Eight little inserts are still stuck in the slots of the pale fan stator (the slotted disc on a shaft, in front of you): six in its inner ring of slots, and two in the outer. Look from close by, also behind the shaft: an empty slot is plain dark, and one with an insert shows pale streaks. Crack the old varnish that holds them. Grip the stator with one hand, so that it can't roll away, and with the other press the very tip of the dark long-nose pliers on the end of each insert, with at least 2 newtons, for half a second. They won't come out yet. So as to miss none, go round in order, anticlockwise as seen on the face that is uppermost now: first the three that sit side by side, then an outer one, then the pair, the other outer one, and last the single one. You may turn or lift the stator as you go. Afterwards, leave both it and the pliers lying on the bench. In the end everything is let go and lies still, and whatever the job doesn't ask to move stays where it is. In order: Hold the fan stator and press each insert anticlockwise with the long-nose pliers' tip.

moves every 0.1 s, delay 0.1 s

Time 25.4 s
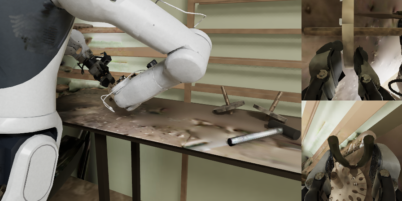C516 R492558522520500598562578488051e525517408 L455563532568573499566438458013e336510514

R504491503
R505485508
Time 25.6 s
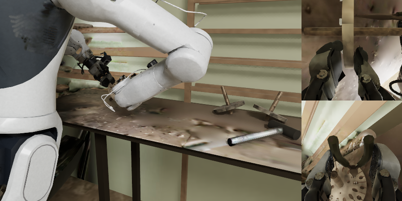C516 R491558522519501598561578487051e526516408 L455563532568573499566438458013e336510514

R503479515
R501478519501500501490
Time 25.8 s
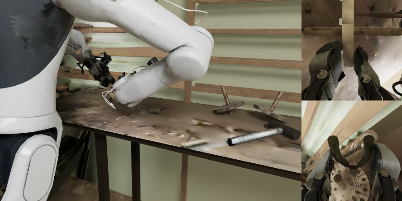C516 R492555524519502598561578487051e526516409 L455563532568573499566438458013e336510514

R498480519
R498484517
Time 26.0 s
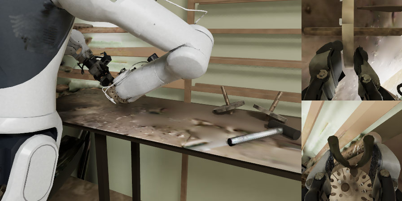C516 R491552527518502598561579487051e526515410 L455563532568573499566438458013e336510514

R498492511
R499498506
